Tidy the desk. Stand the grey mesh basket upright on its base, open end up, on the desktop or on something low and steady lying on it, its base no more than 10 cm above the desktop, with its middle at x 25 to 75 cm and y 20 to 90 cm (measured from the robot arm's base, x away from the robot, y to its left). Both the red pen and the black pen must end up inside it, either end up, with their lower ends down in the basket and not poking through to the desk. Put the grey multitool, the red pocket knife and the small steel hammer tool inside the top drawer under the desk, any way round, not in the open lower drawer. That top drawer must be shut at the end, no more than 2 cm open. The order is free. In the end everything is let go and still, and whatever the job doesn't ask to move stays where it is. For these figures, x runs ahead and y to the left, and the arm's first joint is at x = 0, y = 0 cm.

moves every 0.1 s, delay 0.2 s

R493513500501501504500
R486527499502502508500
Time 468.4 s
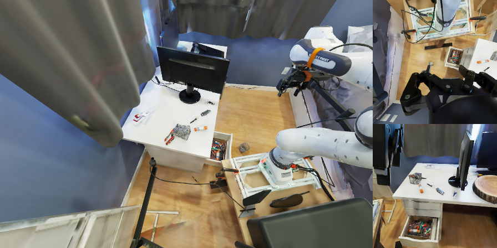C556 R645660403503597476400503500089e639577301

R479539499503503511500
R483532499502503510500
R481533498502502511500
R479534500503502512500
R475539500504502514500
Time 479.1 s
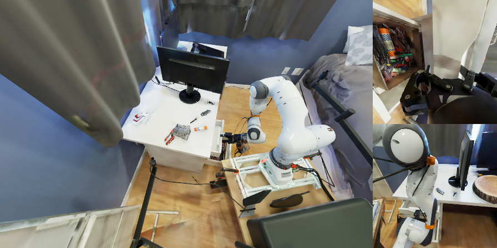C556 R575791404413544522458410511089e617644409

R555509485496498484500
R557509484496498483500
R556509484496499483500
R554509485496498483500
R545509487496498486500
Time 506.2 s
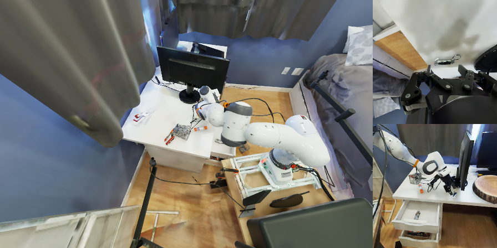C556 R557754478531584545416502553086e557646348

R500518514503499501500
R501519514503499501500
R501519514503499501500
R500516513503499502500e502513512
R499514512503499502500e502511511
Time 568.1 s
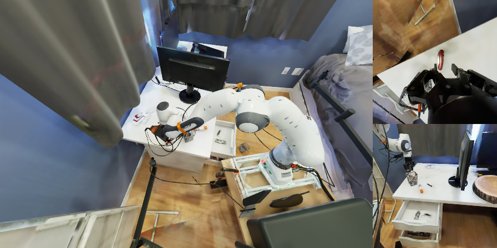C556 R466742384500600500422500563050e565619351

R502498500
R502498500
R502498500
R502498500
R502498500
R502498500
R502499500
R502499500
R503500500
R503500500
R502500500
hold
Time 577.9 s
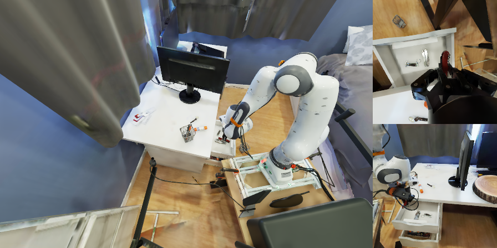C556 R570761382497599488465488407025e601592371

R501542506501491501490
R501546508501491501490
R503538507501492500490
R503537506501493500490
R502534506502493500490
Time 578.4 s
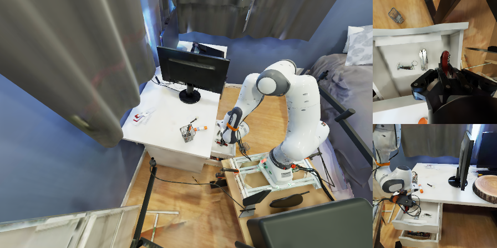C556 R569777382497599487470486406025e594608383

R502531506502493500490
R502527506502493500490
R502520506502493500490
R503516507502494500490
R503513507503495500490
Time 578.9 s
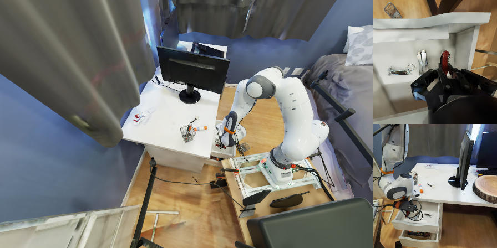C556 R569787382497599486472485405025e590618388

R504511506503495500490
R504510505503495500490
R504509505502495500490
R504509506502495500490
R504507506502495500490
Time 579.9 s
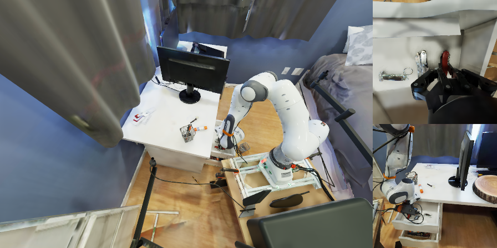C556 R569794382496599486473486405025e588626390

R505498505502496500490
R505498504502496499490
R503497502502497499490
R501497500
R500497499
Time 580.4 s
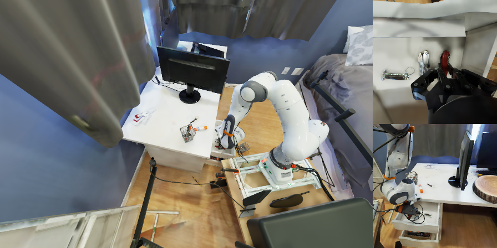C556 R570795384497599488476487404025e588626390

R501496499
R502496500
R502496500
R502496500
R501497500
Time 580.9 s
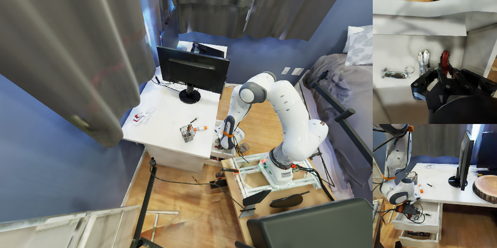C556 R569795383498599489478488403025e586626389

R501497500
R500498500
hold
hold
hold
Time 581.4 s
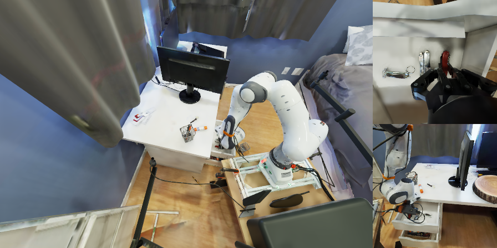C556 R570794384498599489478488403025e587625389

hold
R500501499499501500514
R500501499499501500512
R500501499499501500512
R500501498499501500505
R499501498
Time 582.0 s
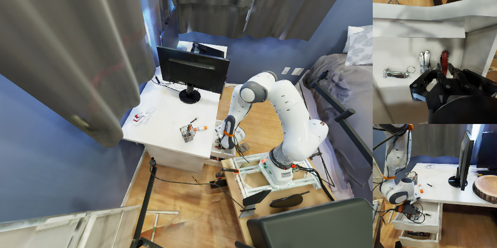C556 R570794384498599489477489403037e587625389

R499501498
R498501497
R499501498
hold
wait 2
R499477500
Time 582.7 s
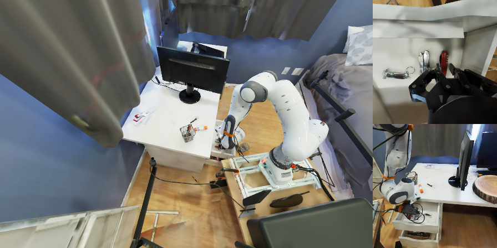C556 R570794383497599488477488404038e588622388

R499453500
R500430500
R502414500
R504430500
R511434502
R517439503
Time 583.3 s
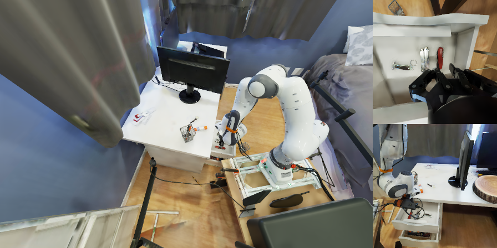C556 R568776384497599487477487404038e594609384

R528454509502501500491
R537466516503501500491
R538478518503501500493
R540488520503501500492
R541495523503500501492
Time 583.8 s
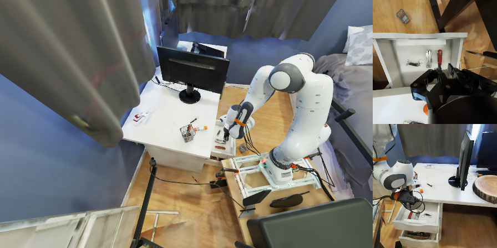C556 R578761388497599489474488404028e607593377

R542498525503499501493
R532499522503498501500
R531499523504498502492
R531500524505498502492
R536500527505498502494
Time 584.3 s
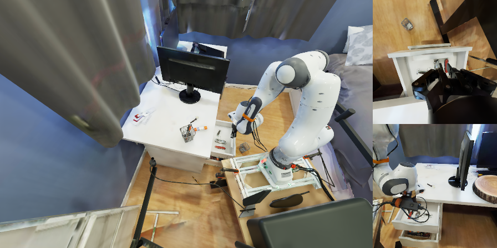C556 R592761394498599489471489405019e615592380

R530501522505498502500
R531502524505498502493
R532503524504498502493
R536505527504498502492
R528505523504498502500
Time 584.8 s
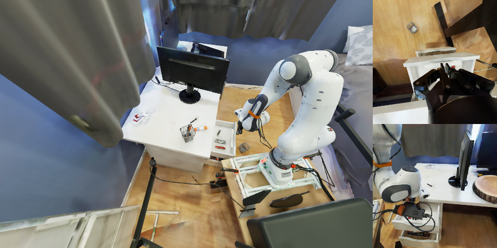C556 R604761401497600492470491405005e622592382

R526515525504499502495
R522526526503499503495
R517529525502499503500
R511540523501500504500
R506549521500500505500
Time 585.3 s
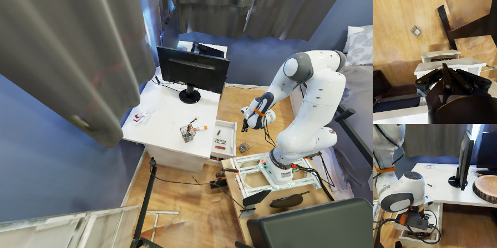C556 R615764407496600493468492406000e630595387

R501556519499500506500
R497547516500499505500
R492549517500500506500
R488550517500500507500
R487550518500500507500
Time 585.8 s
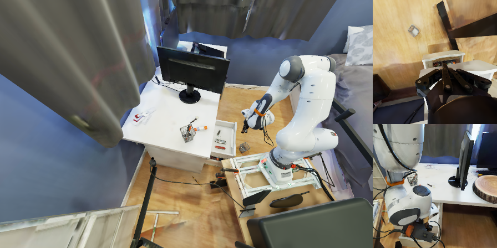C556 R619777410492599490465487407000e636608398

R476543519501500510500
R464536520502500512500
R466526518503500511500
R461519518504500512500
R457514518505500513500
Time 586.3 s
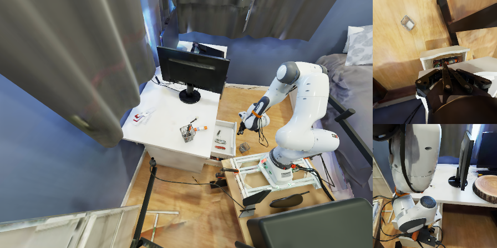C556 R611789413482598488465482408000e643621405

R458511517505500512500
R449510519506500514500
R443511520506500515500
R447511519506501513500
R444511520506501514500
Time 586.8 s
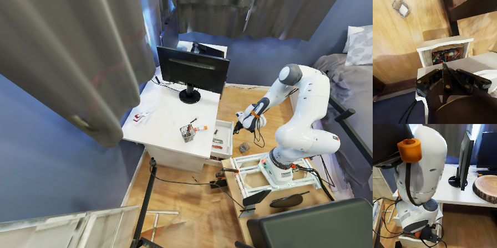C556 R600790416471595490467480408000e649628407

R443511520506502515500
R449510518505502514500
R446511518505503515500
R444511519505503515500
R449511517505503514500
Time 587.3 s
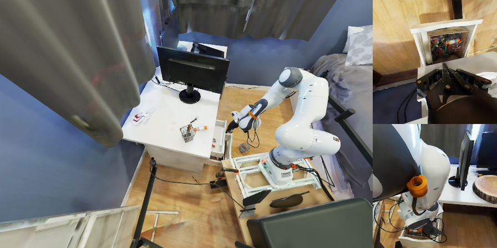C556 R585791420458591493470479407000e653637408

R448510517505503513500
R449510516505503512500
R458509514504502509500
R462508513503502507500
R465507512503502505500
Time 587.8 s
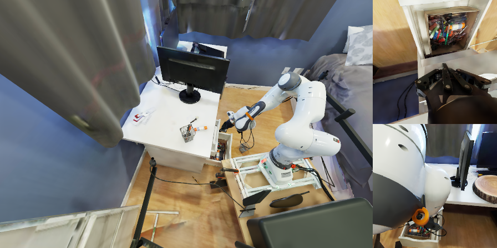C556 R571792424448585496472478407000e656646409

R473507510502502504500
R473507509502502503500
R473507509502502502500
R473507508
R475506507
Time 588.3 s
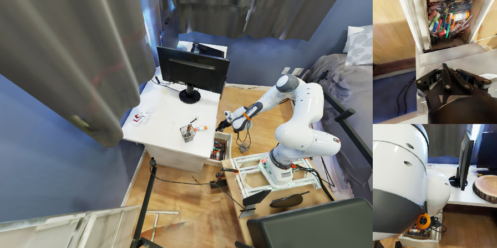C556 R565793426445583497471477407000e654650410

R476506507
R477506507
R477506507
R476506507
R476506507
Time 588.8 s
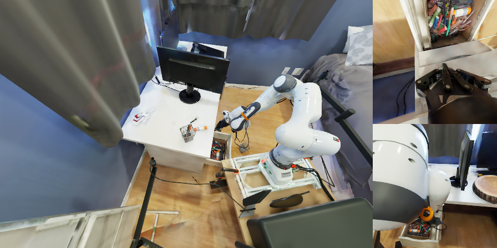C556 R562793427445584497472478407000e651650410

R479506506
R481506506
R484506505
R485506505
R486506505
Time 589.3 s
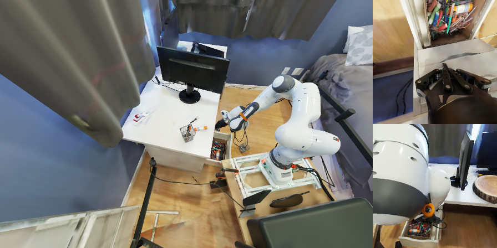C556 R559793427445583497472478407000e649651411

R486506505
R487506504
R489505503
R494504501
R500500500500500500500
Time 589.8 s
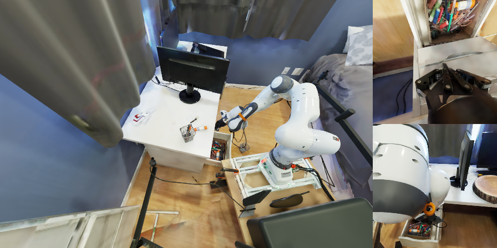C556 R557794428445583498471478407000e649652411

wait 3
R514491497
R528483494
R538470491
R547459487
R546443484
R541430482
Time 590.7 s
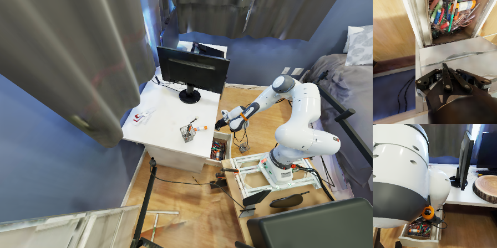C556 R561790429443582499471479407000e653648409

R535422480498498497500
R533419478497497496500
R534419477497497495531
R536421477497497494531
R537424477498497494540
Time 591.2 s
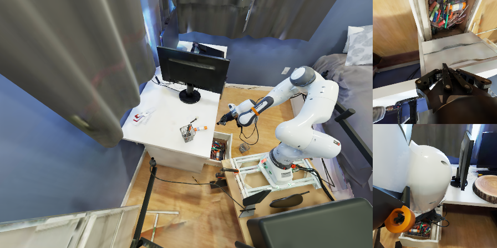C556 R568762430440580501470479407007e668629400

R537427476498497493540e535428437
R533451476498498493540e522445451
R529476475497498493540
R523496475497498493540
R516503478497498495540
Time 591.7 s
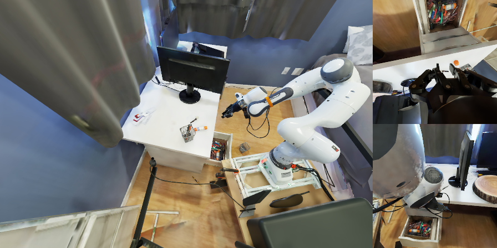C556 R573739430441580501470479407047e679614388

R514504482498498495533
R514504484498498495525
R514503488499498496516
R512501493500499497507
R509500497
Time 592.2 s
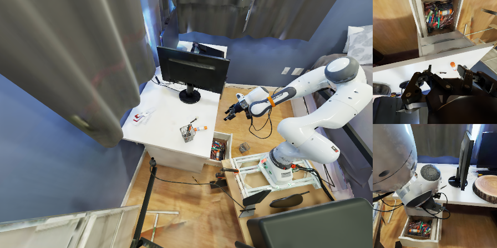C556 R575740425443582498471477407089e679610385

R504500499
hold
R497499501
R496499501
R497499501
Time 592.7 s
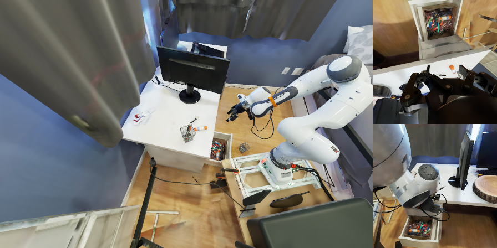C556 R578740424445584498471479407089e678608383

R497500501
R498500501
R498500501
R498500501
R498500501
R498500501
R498500501
R498500501
R498500501
R498500502
R499500502
R500500503
R500500502
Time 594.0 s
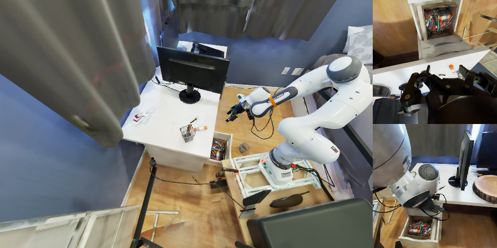C556 R577740423444583498471478407089e679608384

hold
hold
hold
hold
hold
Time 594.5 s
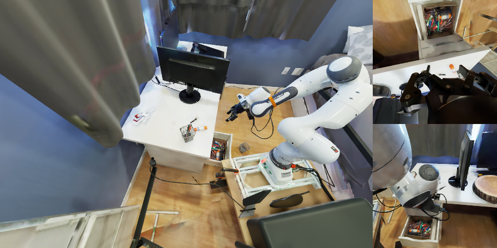C556 R577740424444583498471478407089e679608384

hold
hold
hold
hold
hold
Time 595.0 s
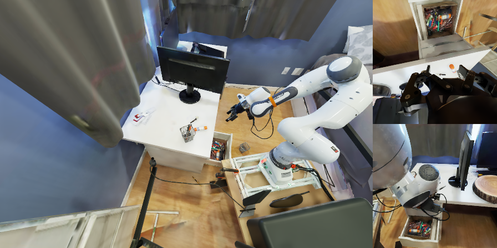C556 R577740424444583498471478407089e679608384

hold
hold
hold
hold
hold
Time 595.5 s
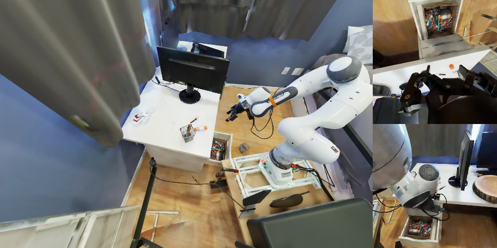C556 R577740424444583498471478407089e679608384

done
